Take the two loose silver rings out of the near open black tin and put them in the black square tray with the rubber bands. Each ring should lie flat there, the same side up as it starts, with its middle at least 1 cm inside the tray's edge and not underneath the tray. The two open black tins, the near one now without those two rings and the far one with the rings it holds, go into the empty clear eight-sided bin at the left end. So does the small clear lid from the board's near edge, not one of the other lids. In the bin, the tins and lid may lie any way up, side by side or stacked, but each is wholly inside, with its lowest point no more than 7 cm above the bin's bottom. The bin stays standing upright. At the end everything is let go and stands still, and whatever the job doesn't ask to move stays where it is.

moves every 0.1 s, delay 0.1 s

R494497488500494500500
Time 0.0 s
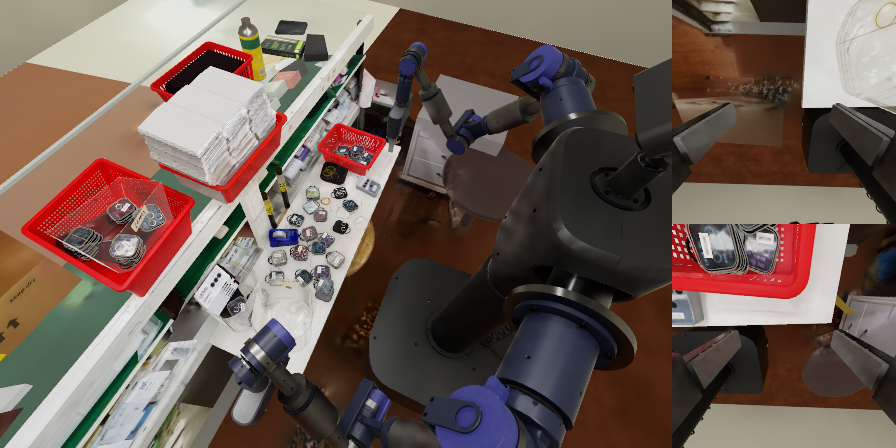C558 R557733489502600498541501591090e611717474 L460729272500600501541499591090e509717245

R490496476501488500500
R481493461502480500488
R475491450502475500488
R472491444502473501489
R471492443502472501492e472493488
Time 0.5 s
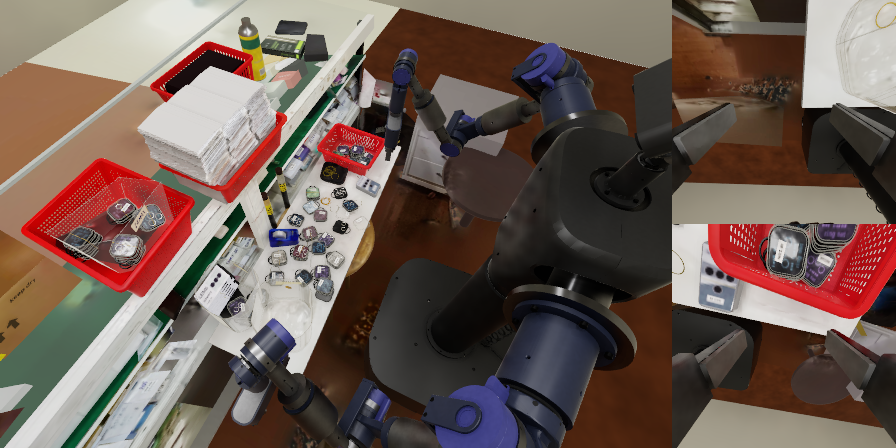C558 R548729471501600501512499599075e603716469 L460729272500600501541499591090e509717245

R470494443502471501489e472491488
R469497445503471501492
R468501445503471501490
R468503445503471500492
R467506445503472500489
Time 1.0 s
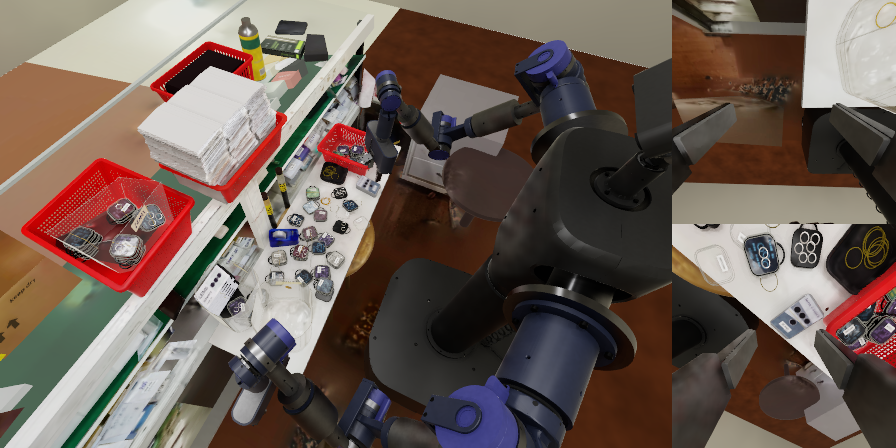C558 R532727442495600505460494591055e590712460 L460729272500600501541499591090e509717245

R466509446503472501492
R467511446503472501490
R467511447503472501492
R468512450502473501490
R469514452502474501492
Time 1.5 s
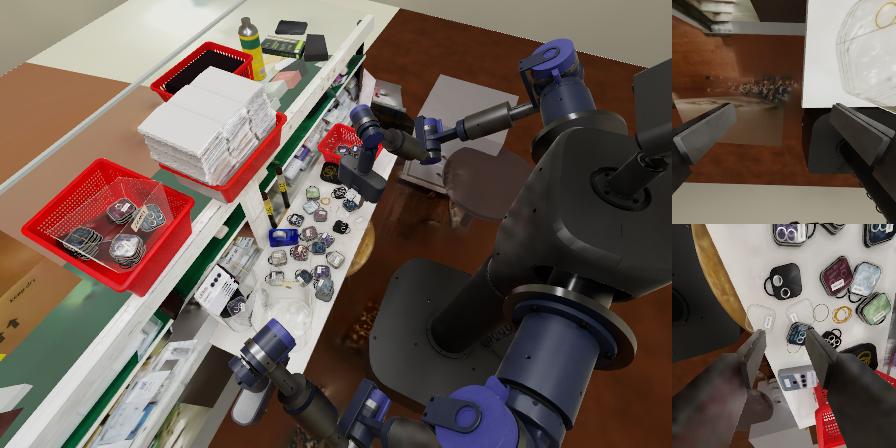C558 R514731413490599505420488559036e578706449 L460729272500600501541499591090e509717245

R482522472502485500500
R494528492502496499500
R500525501
R500518501
R501510501
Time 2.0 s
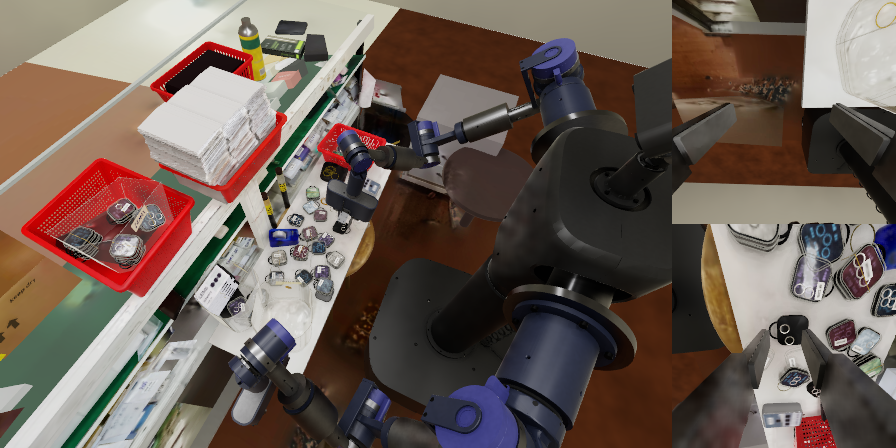C558 R506741401488599504411487543031e576705444 L460729272500600501541499591090e509717245

R502504501
R503502501
R503502501
hold
hold
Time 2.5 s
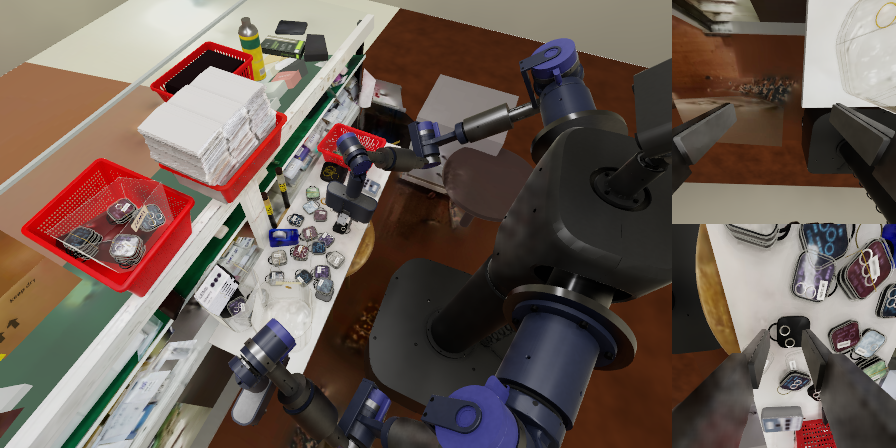C558 R506742401488599504411487543031e577706444 L460729272500600501541499591090e509717245

hold
R501511502
R501522503500501500500
R501524504
R501521504500502500500
R501515502
R501511501
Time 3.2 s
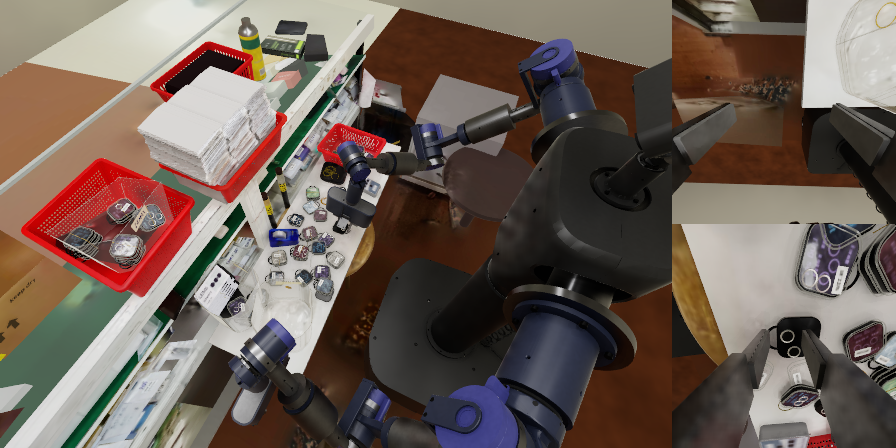C558 R507752403488599504411487544031e581709445 L460729272500600501541499591090e509717245

R500505500
hold
hold
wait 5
R501501501500500500479
R501501500500500500479
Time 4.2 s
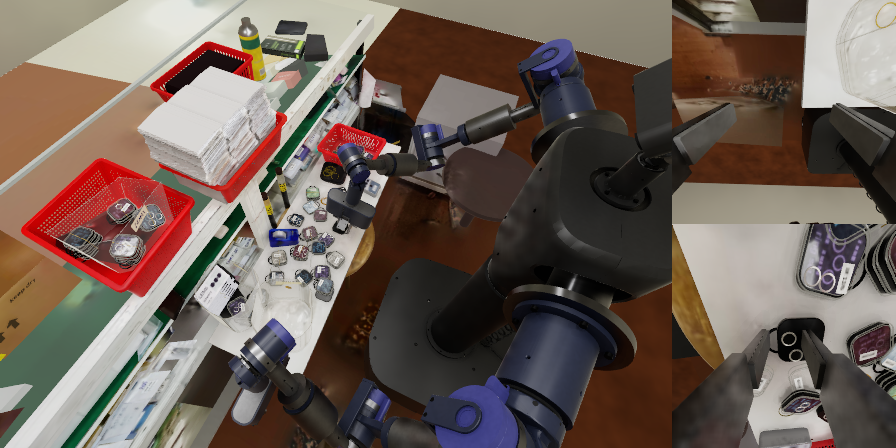C558 R506753403487599504412486545024e581709445 L460729272500600501541499591090e509717245

R501502500500499499492
R502504503501499499495
R501500501500500500495
R501500501500500500495
R501494500500500499505
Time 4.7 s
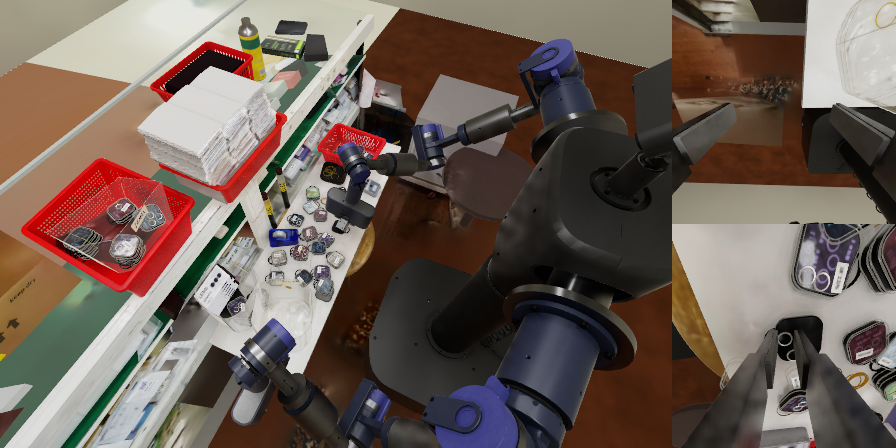C558 R506753403487599505412486545015e581709445 L460729272500600501541499591090e509717245

R501487500
R500485500
R500486500
R500492500
hold
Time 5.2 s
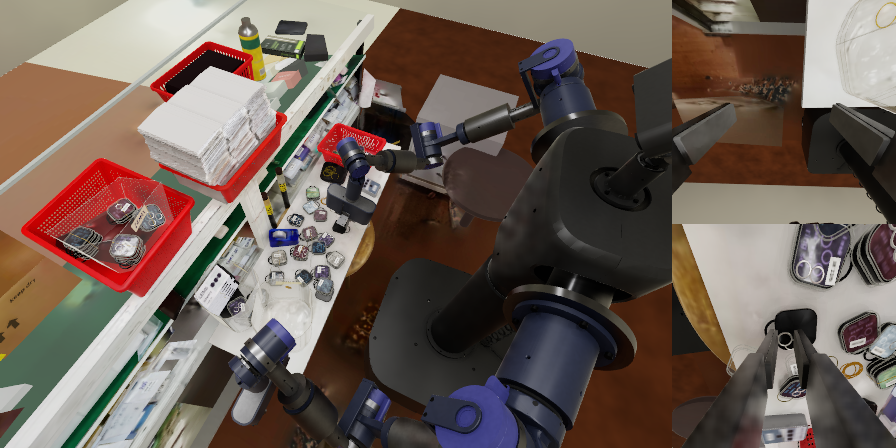C558 R507749405489599506412488545015e579708446 L460729272500600501541499591090e509717245

hold
hold
R499495512500499500500
R499489524499498499500
R497489542499496498500
R496492555499495497500
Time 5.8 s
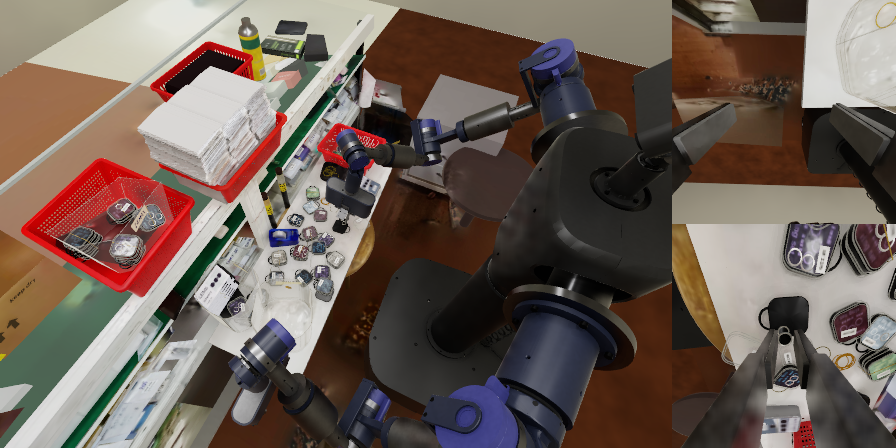C558 R506745411490599504410489542015e579706450 L460729272500600501541499591090e509717245

R495496563499496497500
R495499564499496497500
R496500565499496496500
R496500565498495496500
R495502563498495497500
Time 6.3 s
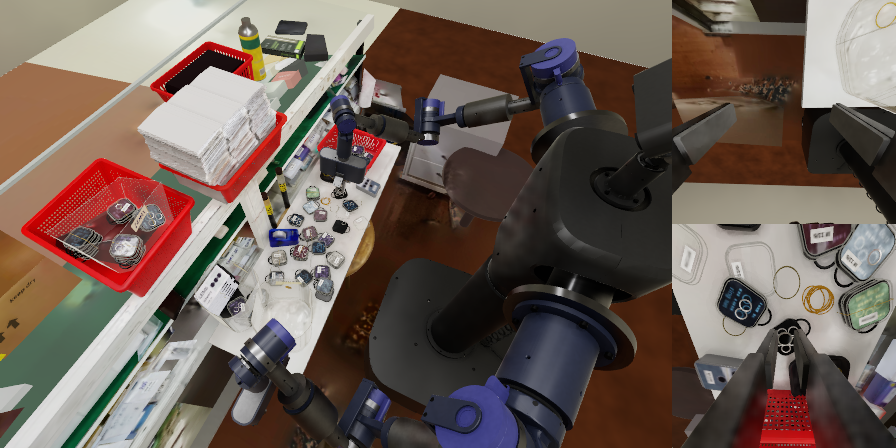C558 R503744443496600501406496533015e579702469 L460729272500600501541499591090e509717245

R495505562499496497500
R498518537
R499529514
R501525502
R501516500
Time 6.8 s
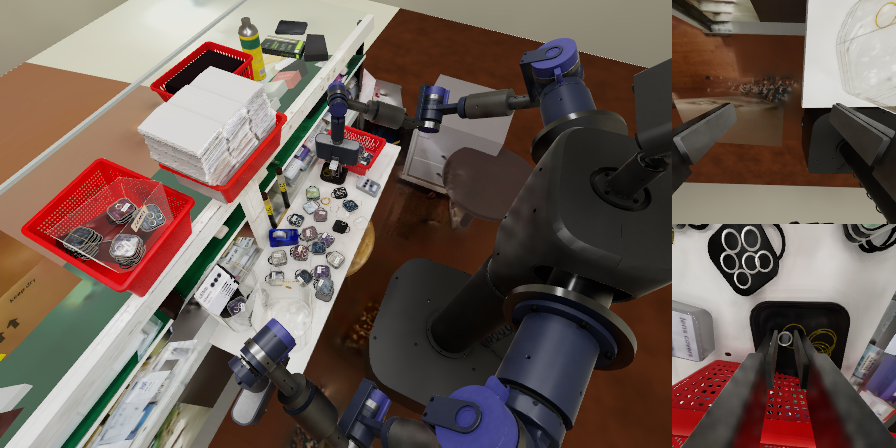C558 R501751463499600500404499529015e582699479 L460729272500600501541499591090e509717245

R500507500500500500514
R500502500500500500508
hold
hold
hold
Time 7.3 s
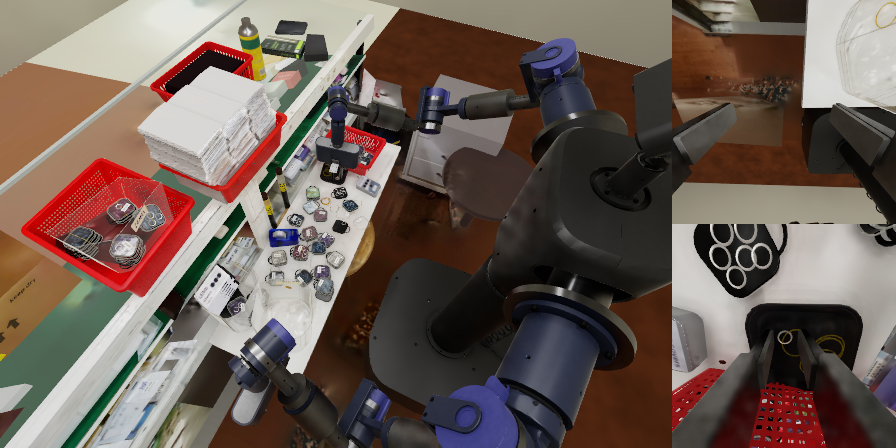C558 R501754463499600500404499529023e583700479 L460729272500600501541499591090e509717245

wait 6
R500490500500503500500
R500479500499505500500
R500471500499515500500
R499466500499524500500
R500469492498527499508
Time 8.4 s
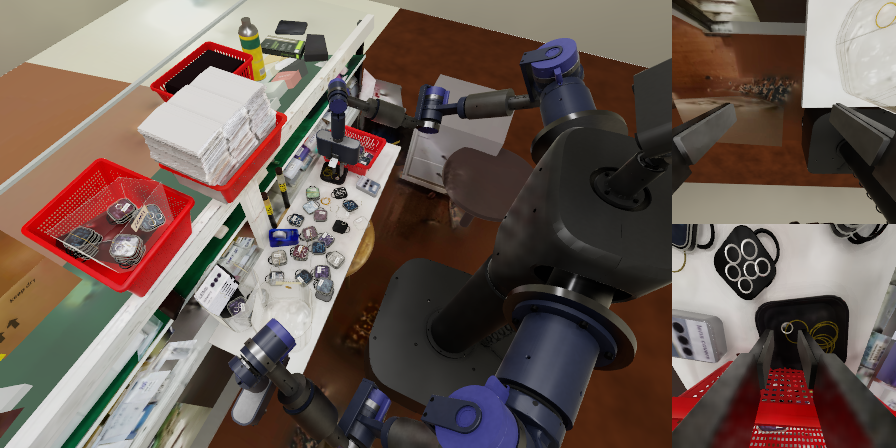C558 R501746463500600499410500545023e581699478 L460729272500600501541499591090e509717245

R501475485498528499508
R502485475498528500500
R503493467498529500500
R505498462498528499500
R504498461498528499500
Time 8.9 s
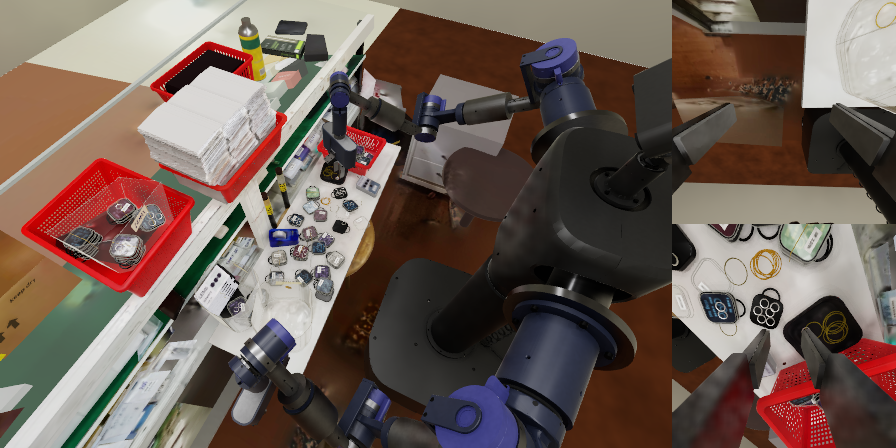C558 R502736452499600495447504585030e577700468 L460729272500600501541499591090e509717245

R504499461497528499500
R505499460497528500500
R505499460498528500500
R504499461498528499500
R504499461498528499500
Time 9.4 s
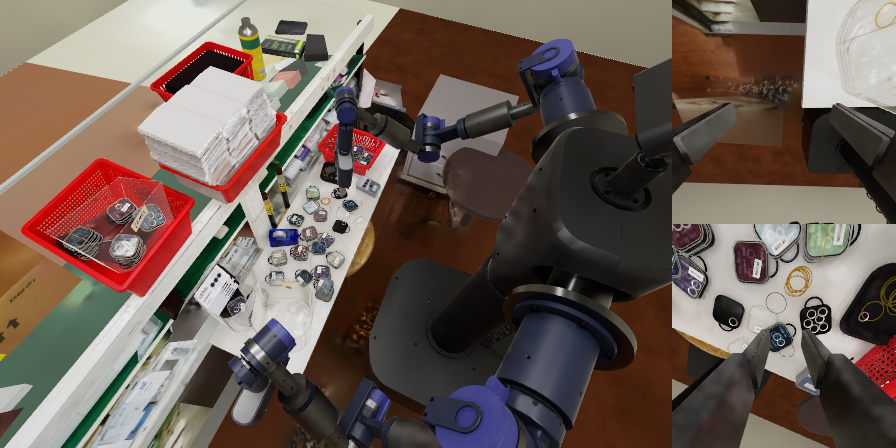C558 R505736431497600492499508600030e578705450 L460729272500600501541499591090e509717245

R505498460498528499500
R504502463498525499500
R503507467498523500500
R502516480499513500500
R500523491
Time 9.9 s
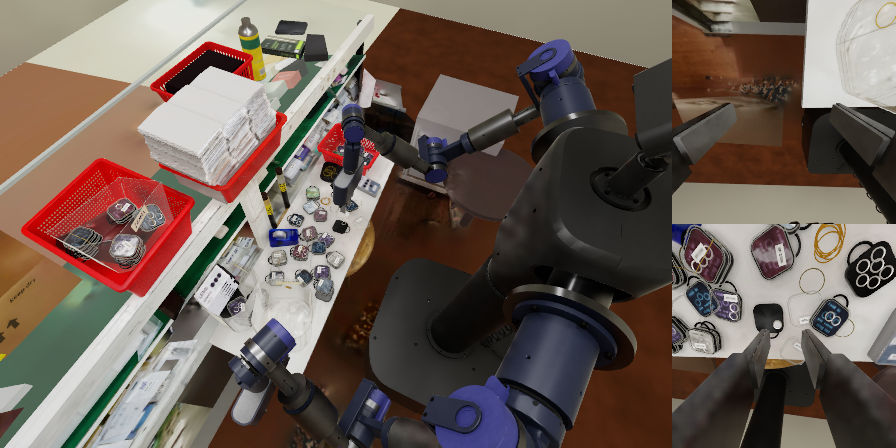C558 R508737413494599490544511589030e582709433 L460729272500600501541499591090e509717245

R500520497
R500515499
R500507499
hold
hold
